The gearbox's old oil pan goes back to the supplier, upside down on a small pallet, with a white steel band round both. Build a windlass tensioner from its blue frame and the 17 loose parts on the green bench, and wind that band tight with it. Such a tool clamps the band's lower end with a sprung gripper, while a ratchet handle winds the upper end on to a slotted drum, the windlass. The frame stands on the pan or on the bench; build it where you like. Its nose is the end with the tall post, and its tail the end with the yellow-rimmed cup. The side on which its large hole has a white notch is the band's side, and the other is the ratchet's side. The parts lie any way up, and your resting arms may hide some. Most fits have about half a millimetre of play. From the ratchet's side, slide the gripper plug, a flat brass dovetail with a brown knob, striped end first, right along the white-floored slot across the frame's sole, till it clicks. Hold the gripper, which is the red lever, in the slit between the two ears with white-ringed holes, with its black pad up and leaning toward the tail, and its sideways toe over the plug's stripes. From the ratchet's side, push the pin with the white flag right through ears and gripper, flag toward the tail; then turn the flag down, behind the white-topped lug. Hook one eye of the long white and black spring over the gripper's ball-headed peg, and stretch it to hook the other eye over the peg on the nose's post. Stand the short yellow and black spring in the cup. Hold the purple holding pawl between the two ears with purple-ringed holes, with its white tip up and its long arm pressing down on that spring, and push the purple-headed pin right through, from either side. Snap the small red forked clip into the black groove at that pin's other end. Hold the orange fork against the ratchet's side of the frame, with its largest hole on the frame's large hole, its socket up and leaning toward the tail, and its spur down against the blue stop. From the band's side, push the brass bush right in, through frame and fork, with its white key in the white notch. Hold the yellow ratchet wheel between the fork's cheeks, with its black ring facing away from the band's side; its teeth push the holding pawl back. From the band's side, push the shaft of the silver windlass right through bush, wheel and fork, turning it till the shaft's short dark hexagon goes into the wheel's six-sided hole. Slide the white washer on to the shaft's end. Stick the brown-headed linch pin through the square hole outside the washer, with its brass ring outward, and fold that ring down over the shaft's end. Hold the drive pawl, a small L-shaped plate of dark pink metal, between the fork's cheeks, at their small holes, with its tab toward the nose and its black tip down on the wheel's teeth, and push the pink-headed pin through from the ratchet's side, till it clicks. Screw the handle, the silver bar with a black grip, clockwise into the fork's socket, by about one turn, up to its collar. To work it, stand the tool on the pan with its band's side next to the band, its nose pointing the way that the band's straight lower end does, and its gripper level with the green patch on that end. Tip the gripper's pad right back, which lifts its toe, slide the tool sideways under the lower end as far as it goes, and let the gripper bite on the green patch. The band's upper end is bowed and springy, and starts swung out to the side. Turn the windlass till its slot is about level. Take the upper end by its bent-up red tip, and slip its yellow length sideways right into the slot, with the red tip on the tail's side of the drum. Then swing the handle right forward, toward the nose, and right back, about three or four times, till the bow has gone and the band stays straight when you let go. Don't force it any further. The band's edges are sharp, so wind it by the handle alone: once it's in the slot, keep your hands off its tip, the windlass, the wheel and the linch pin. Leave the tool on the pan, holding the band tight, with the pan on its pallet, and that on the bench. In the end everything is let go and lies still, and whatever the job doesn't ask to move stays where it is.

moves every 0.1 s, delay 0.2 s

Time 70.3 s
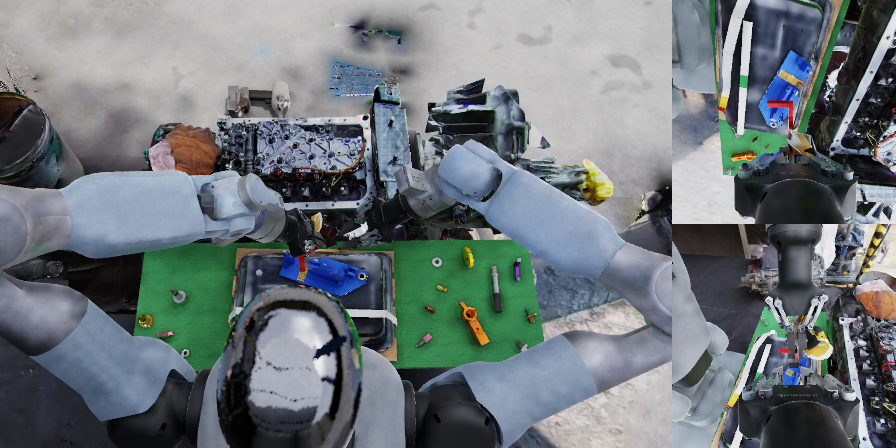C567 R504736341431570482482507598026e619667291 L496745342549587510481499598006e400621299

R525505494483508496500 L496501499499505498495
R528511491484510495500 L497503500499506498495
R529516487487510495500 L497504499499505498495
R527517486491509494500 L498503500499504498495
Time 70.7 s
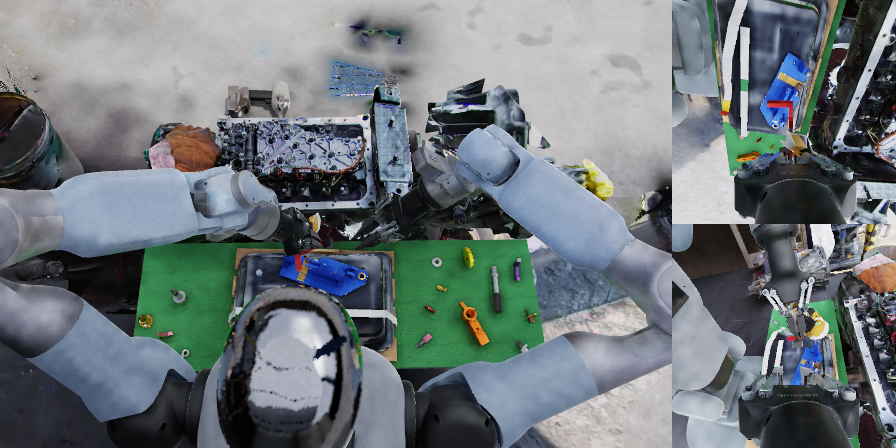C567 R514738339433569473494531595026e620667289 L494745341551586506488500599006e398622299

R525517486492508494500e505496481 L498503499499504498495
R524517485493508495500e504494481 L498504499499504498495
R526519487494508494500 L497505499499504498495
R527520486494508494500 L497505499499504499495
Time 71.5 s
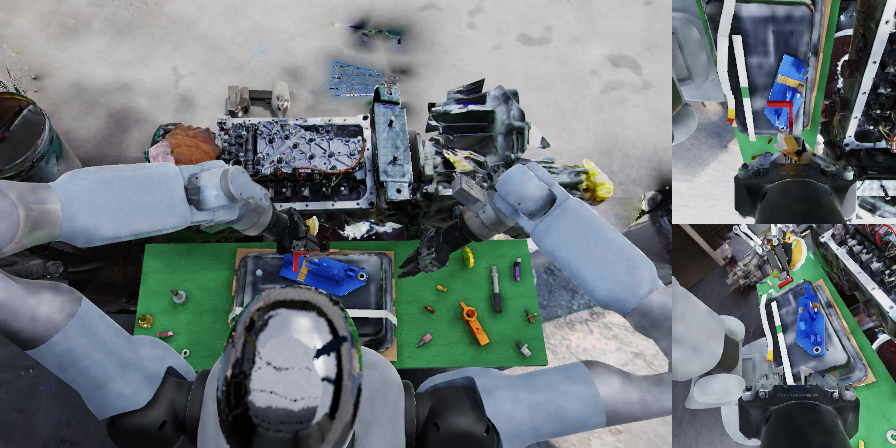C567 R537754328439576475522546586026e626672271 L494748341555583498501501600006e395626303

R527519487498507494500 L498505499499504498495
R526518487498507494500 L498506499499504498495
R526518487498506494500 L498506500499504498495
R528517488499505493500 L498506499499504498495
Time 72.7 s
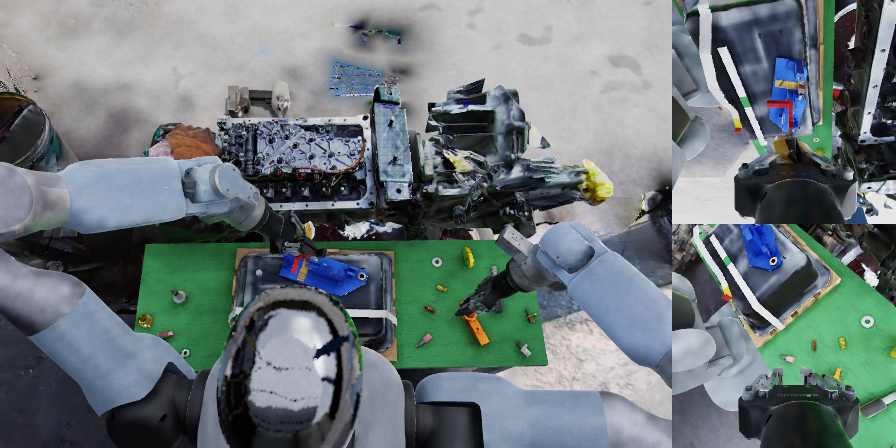C567 R573777315460590486555537575026e623657255 L493754340561578487520502598006e393634311

R530516487500505493500e489477506 L498507500500503498495
R530515488500505493500e488476510 L498507499500504498495
R532516485499504492500 L498507499499504498495
R532517486500504493500 L497507500499504498495
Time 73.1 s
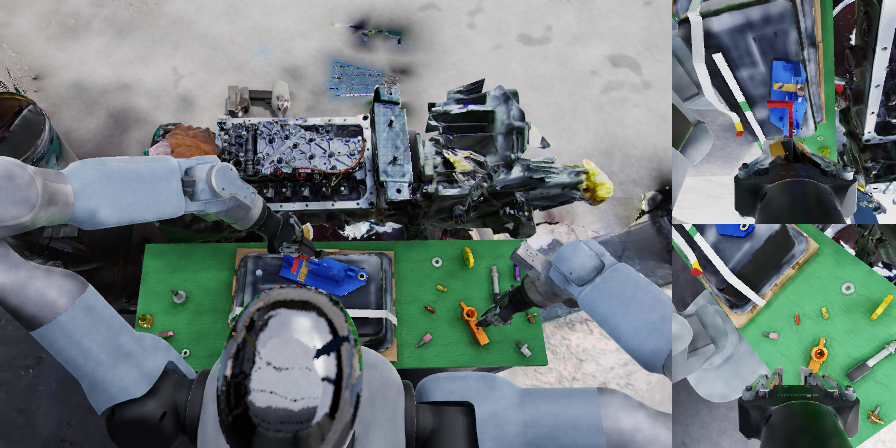C567 R585784310468594488564530571026e619649256 L492756340563576483525501597006e392636314

R533516487501504492500 L497508500499504498495
R534514488501505492500e493489506 L497508501499503498495
R533513488501504492500e494489508 L497507501
R534515486501504492500 L497507501500501499495
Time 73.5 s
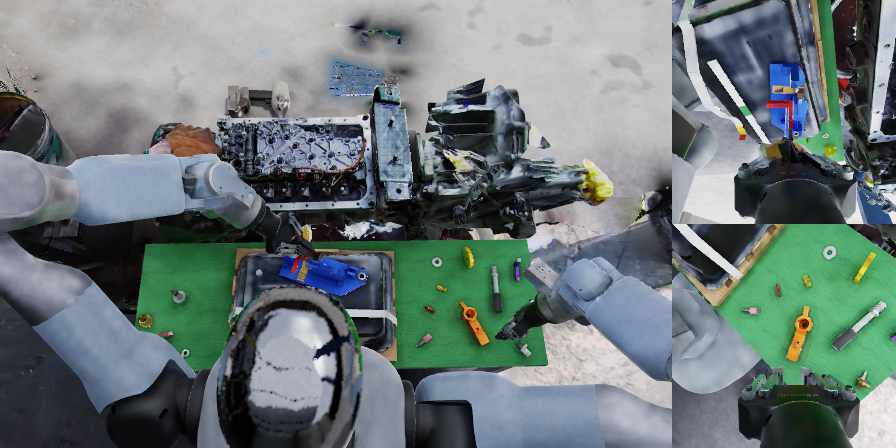C567 R598791306478597491571522567026e617645257 L492759340564574479531500595006e392639316

R533514487501504492500 L497507501
R530511489501504493500 L497507502
R525509492501503494500 L497506502
R521507494501502495500 L497505501
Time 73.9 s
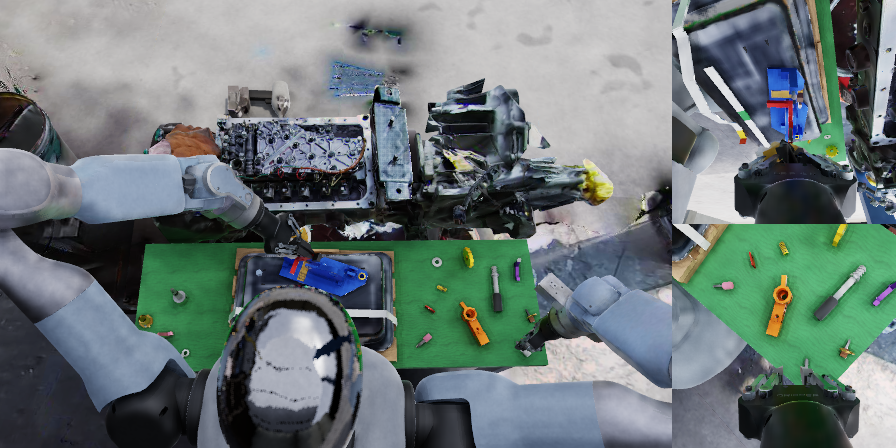C567 R610796301488599494576513564026e616644259 L491761340564574479532500595006e392641318

R515505496501501497500e499498505 L498504501
R509507498e501502506 L498503501500501500495
R506509497500501498500 L498504501
R503509499 L498504501
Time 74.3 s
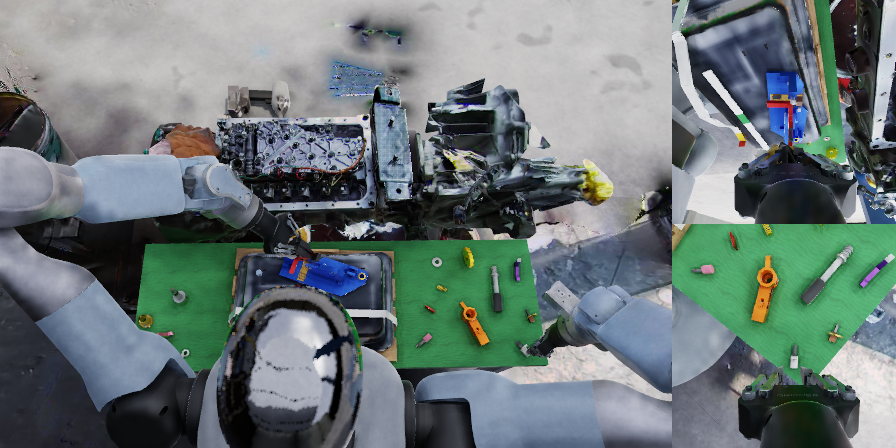C567 R616799299493600495578509563026e616644259 L490762341564573479532500595006e392642319

R502507498 L498504500
R502507499 L498503500
R503506500 L498503500
R503505500 L499503500
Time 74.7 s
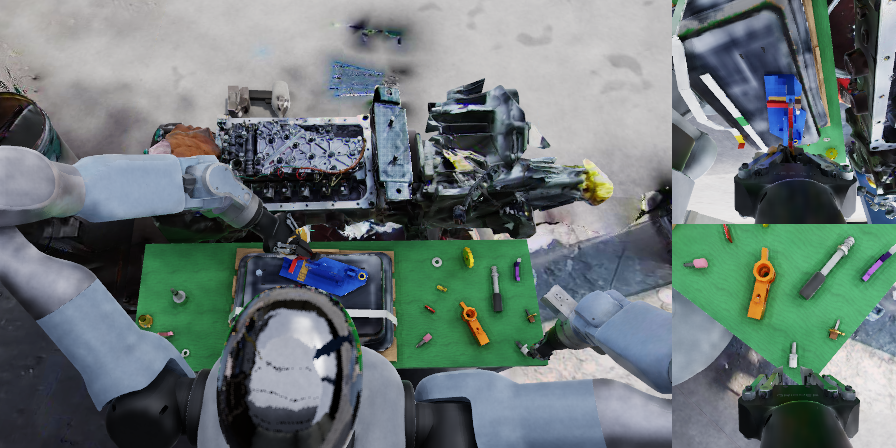C567 R616802299494600496578508562026e618646260 L490763341564573478532500595006e392643319

R504505499 L499503500
R504504500 L498503500
R503502500 L498502500
R502501500
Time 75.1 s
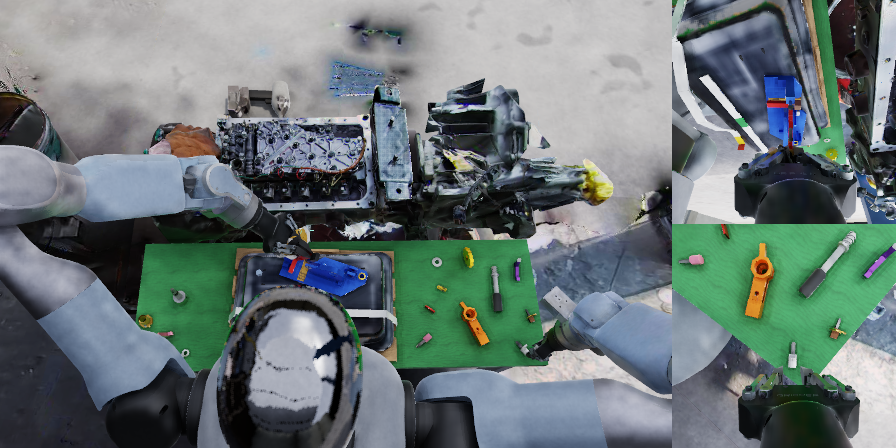C567 R617804298494600495578508562026e619648260 L490764342564573478532500595006e392643320

R502500500
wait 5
R502502500499503503500
R502504500498505507500
R503506502499505509500
R503504502500504506500
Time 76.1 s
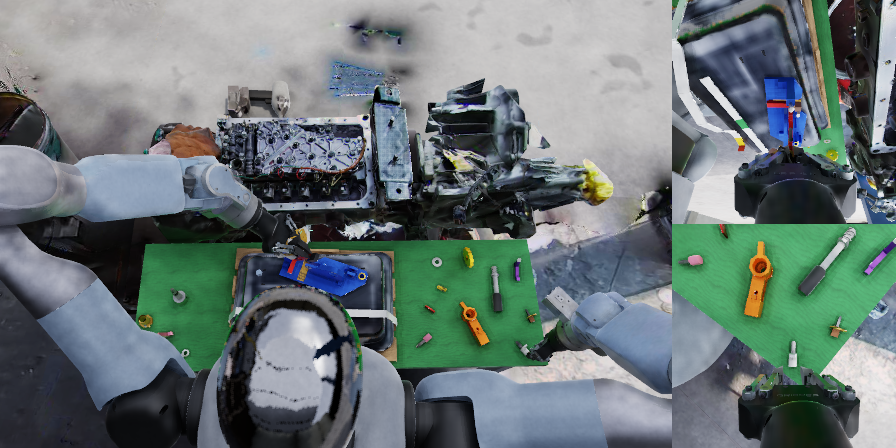C567 R617805298489599494579513559026e619650260 L489764342564574478532500595006e392643320

R503504501499504505500
R501505500499503507500
R502506502499504507500
R503504502499503504500
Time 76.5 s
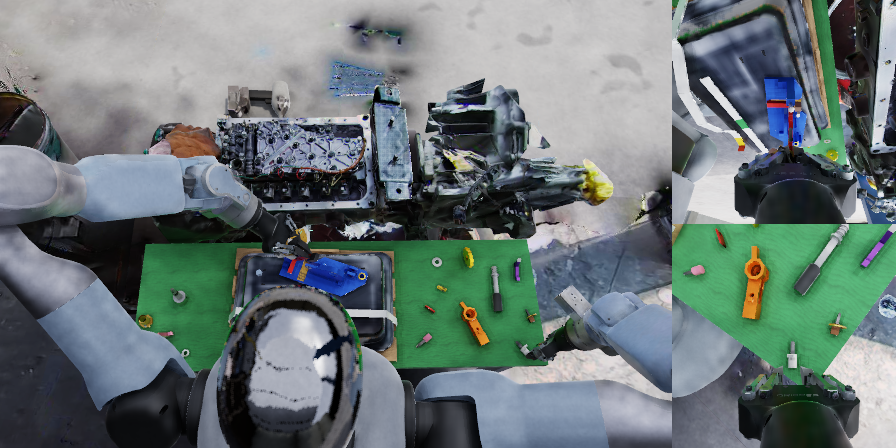C567 R617807298478597493581522555026e622654260 L489764342564574478532500595006e392643320

R501504502
R499504500
R499503500
R499503500
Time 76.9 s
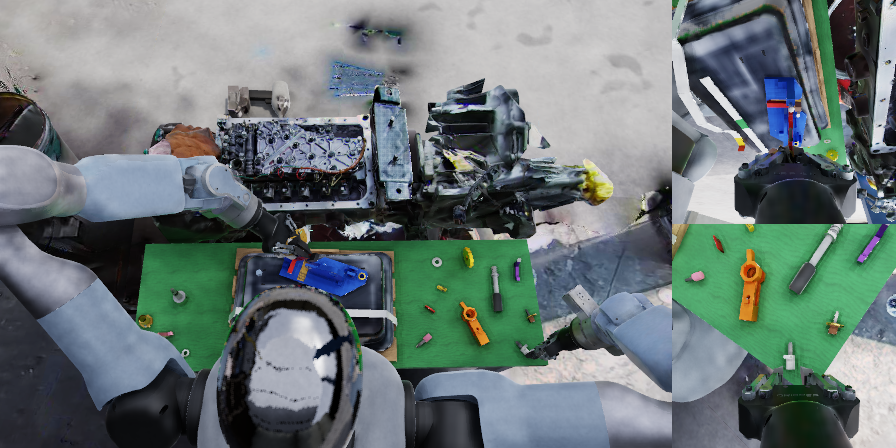C567 R617809298475597493581525553026e623657260 L489764342564574478532500595006e392643320

R499503500
R499503500
R500503500
R500503500
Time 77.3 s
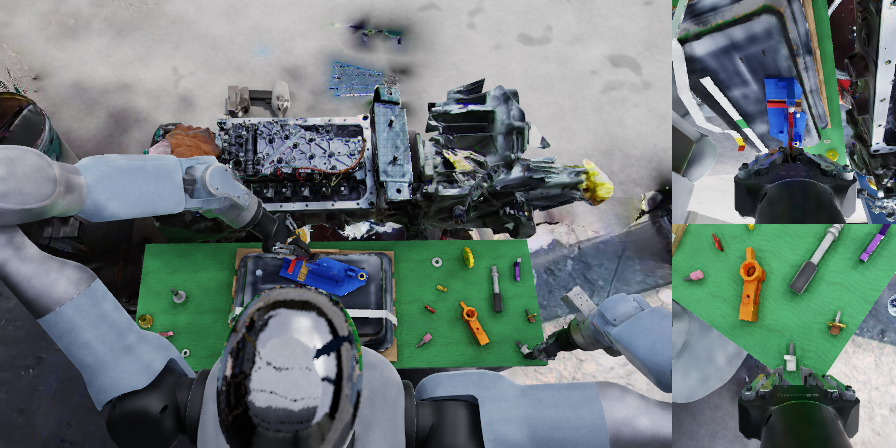C567 R617810298475596493581525553026e623658260 L489764342564574478532500595006e392643320

R499503500
R499502501
hold
R500500500
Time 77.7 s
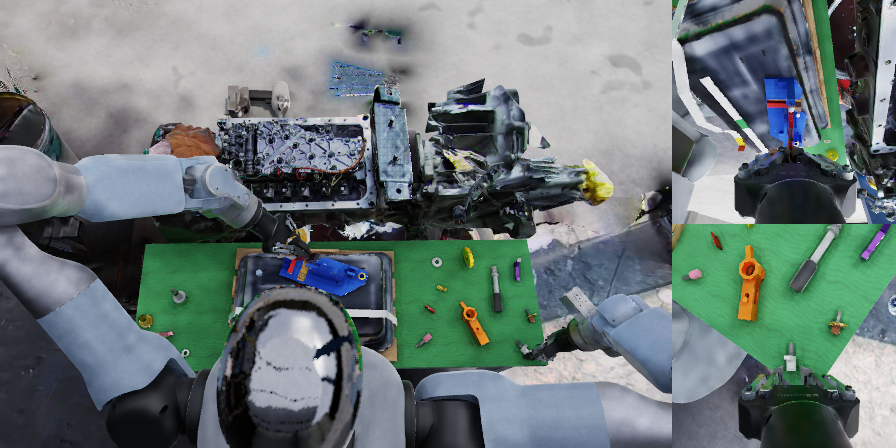C567 R617810298475597493581525553026e624659260 L489764342564574478532500595006e392643320

hold
R500499500
hold
R500499500500500500474
R499500501500500500474
R499500501500500500483
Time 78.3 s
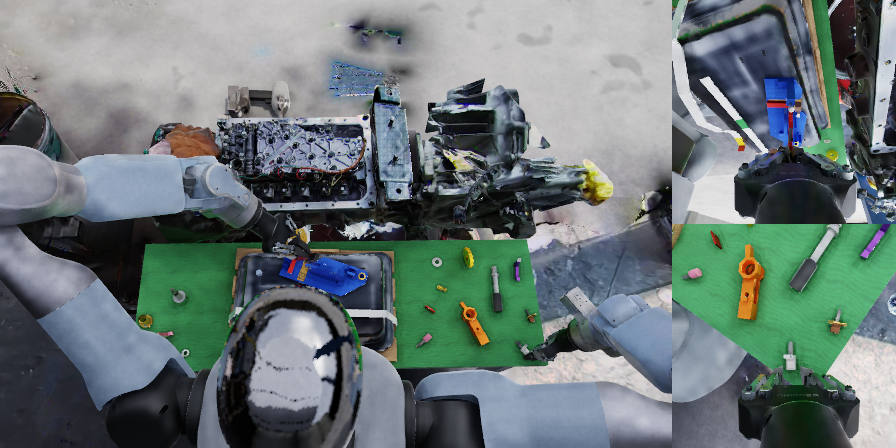C567 R617810298475597493581525553017e624659260 L489764342564574478532500595006e392643320

R499500501500500500488
R499500500500500500488
R499500500500500500488
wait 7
R499491501
R500483501
R492473506498501501490
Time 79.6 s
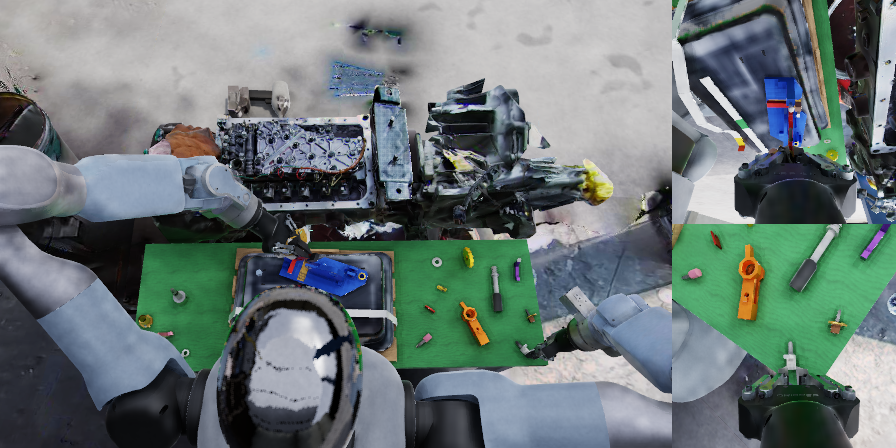C567 R617809298475597492581525553013e623657260 L489764342564574478532500595006e392643320

R482469509495503502490
R469468518494503503490
R461470522494503504490
R457470524497501504490e488481517
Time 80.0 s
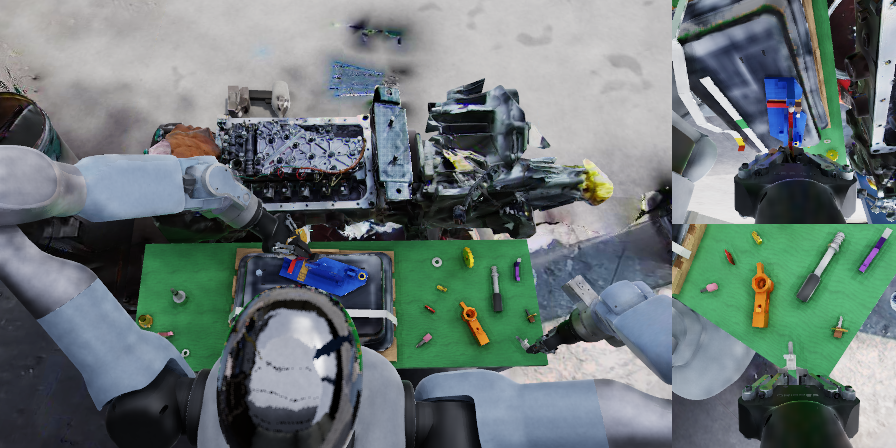C567 R611797301473596487583530547013e619650262 L489764342564574478532500595006e392643320

R459470522499499503490e483473522
R460470519501496501490
R458471517503494501490
R456469519506491500490e475468509
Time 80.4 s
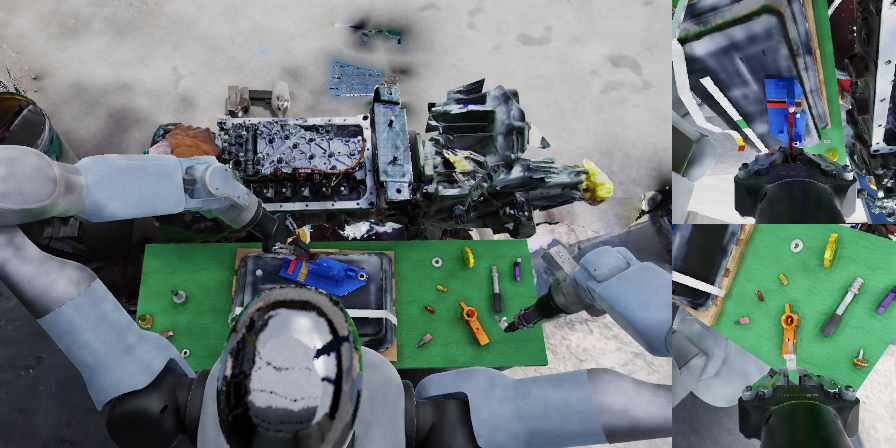C567 R595785310470594484582534546013e614641266 L489764342564574478532500595006e392643320

R457468520508489500490e468463512
R458470516508486499490
R458472515510485499490
R460473516511483499490e474475496
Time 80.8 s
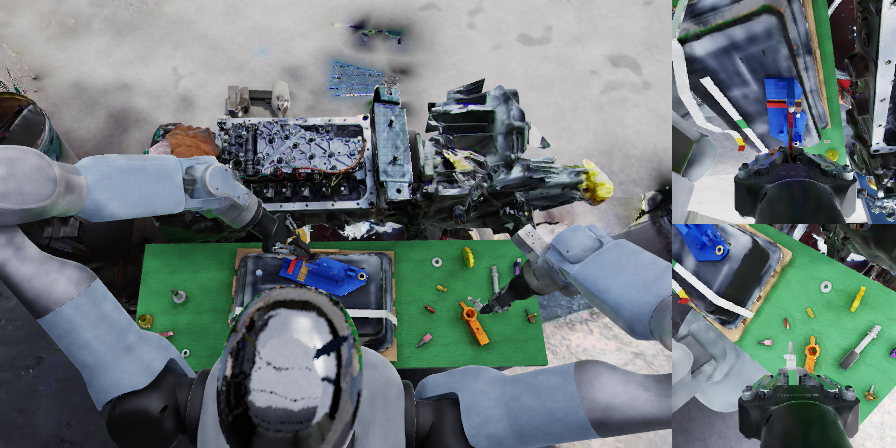C567 R578773317472596490574528561013e604630268 L489764342564574478532500595006e392643320

R463475515511483498490e473476499
R468479513510483498490
R468481512510483499490
R470483512510483498490
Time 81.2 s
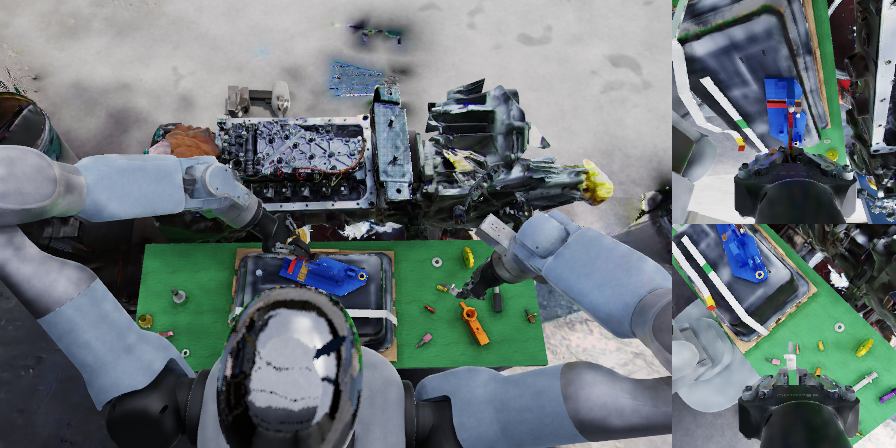C567 R564763323476597499558516580013e596622266 L489764342564574478532500595006e392643320

R471484512510482498490
R472486511509482499490
R474487511509483499490
R475488511510482499490
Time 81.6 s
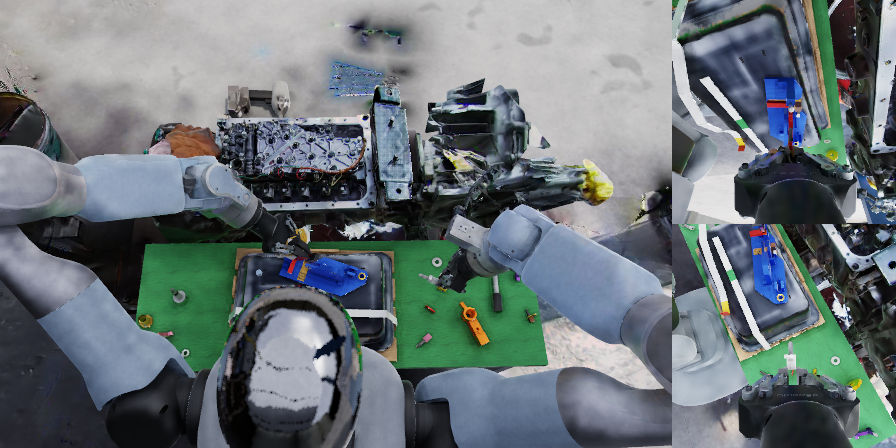C567 R552757328477597506537503593013e593620263 L489764342564574478532500595006e392643320

R475489511510482499490
R475491510509483500490
R476492510509482500490
R477494509508482500490
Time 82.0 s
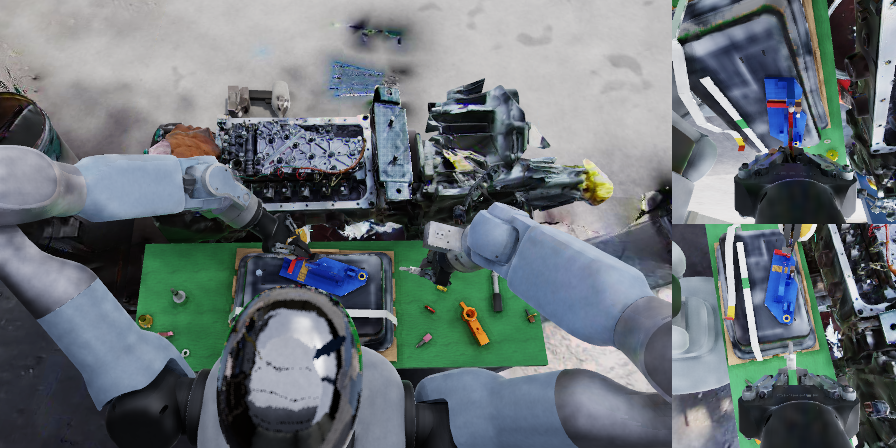C567 R543752332476596514513489599013e592619263 L489764342564574478532500595006e392643320

R477495509508483500490
R477496509508483501490
R477497509508482501490
R478499509508482502490
